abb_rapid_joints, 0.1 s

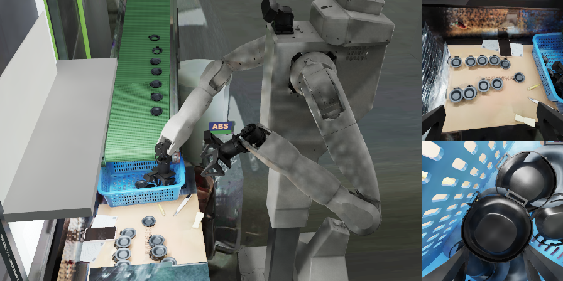R joints -51 -35 94 69 -68 -47 -1, 563 -153 51, 9 12 -99, 66 -75 -3, 54. L joints -26 34 1 -150 72 52 -53, 383 229 469, 79 -9 -61, -4 -99 9, 89. Torso joints -106. Base. Head -6 61. Camera 434 1464 1418, -5 -82 -56, -100 6 0
T_ROB_R: MoveAbsJ [-50.7,-34.7,93.5,69.1,-68.1,-47.0,-1.0], vmax, fine, tool0;
T_ROB_R: g_MoveTo 54.0;
T_ROB_L: MoveAbsJ [-25.6,34.3,0.9,-150.2,71.6,51.8,-52.5], vmax, fine, tool0;
T_ROB_L: g_MoveTo 89.1;
Set_torso [-105.6];
Set_base [0.0,0.0,0.0];
Set_head [-5.7,60.6];

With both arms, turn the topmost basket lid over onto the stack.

T_ROB_R: MoveAbsJ [-51.7,-36.5,91.7,73.7,-70.0,-49.8,-4.1], vmax, fine, tool0;
T_ROB_R: g_MoveTo 48.4;
T_ROB_L: MoveAbsJ [-27.8,38.4,2.2,-148.9,76.1,44.8,-48.4], vmax, fine, tool0;
